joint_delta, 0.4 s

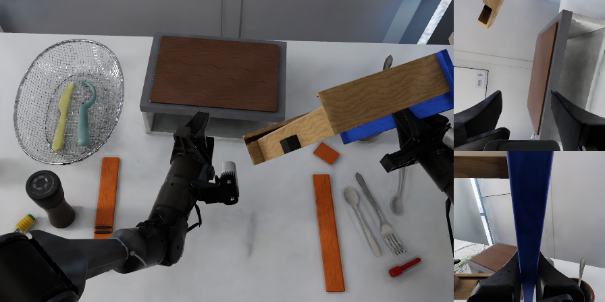R joints -14 83 -40 -57 -58 49, 401 -252 302, 88 47 2, 47 -87 -13, 12. L joints -46 112 -50 -34 -57 93, 430 38 162, 96 -26 -12, -15 -12 -98, 61. Camera 5 7 861, 49 -1 -87, 2 -100 3

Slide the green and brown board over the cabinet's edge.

R469492488540494545488 L477614393400474589501
